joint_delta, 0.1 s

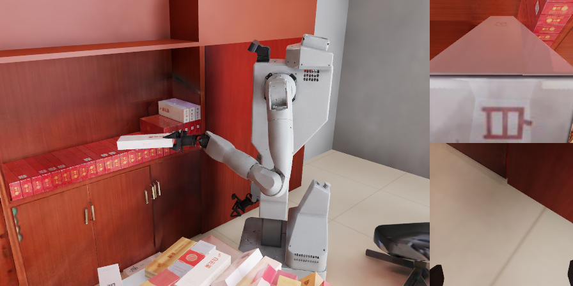R joints -3 -7 -2 7 -4 38 9, 291 -317 -237, 74 1 -67, 1 -100 0, 89. L joints -7 32 -15 -124 -73 38 22, 562 251 475, 99 16 -6, -5 -2 -100, 43. Torso joints -385. Base. Camera -62 1999 1138, 19 -92 -34, -98 -20 0

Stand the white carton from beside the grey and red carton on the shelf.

R500500500500500500500499 L500500500500500500500493 B503499488
